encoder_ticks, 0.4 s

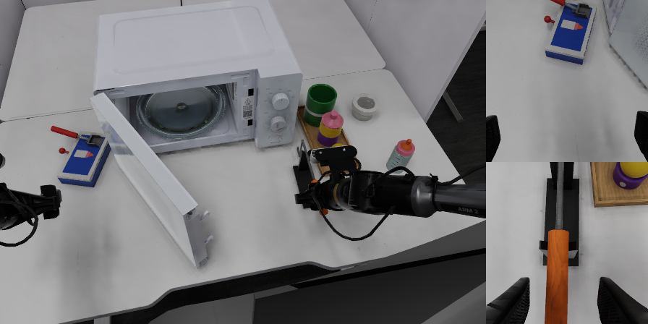R joints 38 70 -27 -43 33 75, 240 -221 106, 51 -3 -86, -6 -100 -1, 50. L joints 20 59 -39 -26 40 41, 269 349 220, 66 -4 -75, -6 -100 0, 100. Camera -142 37 796, 58 -12 -80, -19 -98 0
2478,2846,1744,1556,2425,2902,50,2277,2716,1603,1754,2505,2513,100

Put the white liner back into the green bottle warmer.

2320,2813,1650,1723,2463,2604,100,2277,2716,1603,1754,2505,2513,100
